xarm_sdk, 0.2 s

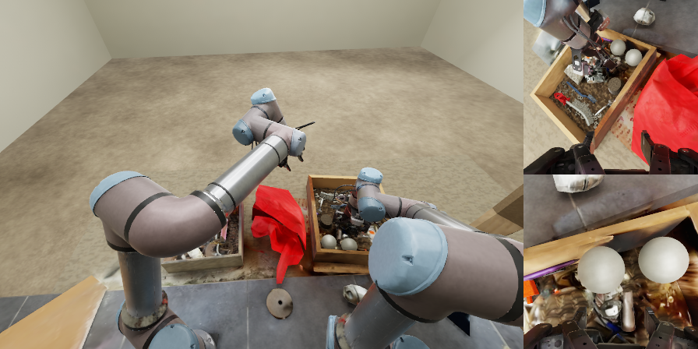R 441 -271 60, -16 6 -99, 33 94 0, 74. L 602 -35 308, -6 -42 -91, -54 78 -32, 60. Camera -47 60 922, 69 4 -72, 4 -100 -2
right.set_servo_cartesian([441.4, -271.4, 59.9, 180.0, -9.9, 160.7])
right.set_gripper_position(717)
left.set_servo_cartesian([602.1, -35.3, 307.9, -160.5, -16.0, -150.6])
left.set_gripper_position(578)

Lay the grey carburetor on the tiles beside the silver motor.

right.set_servo_cartesian([436.4, -269.5, 35.7, 180.1, -10.1, 160.8])
right.set_gripper_position(721)
left.set_servo_cartesian([602.1, -35.5, 307.9, -160.4, -16.0, -150.6])
left.set_gripper_position(579)
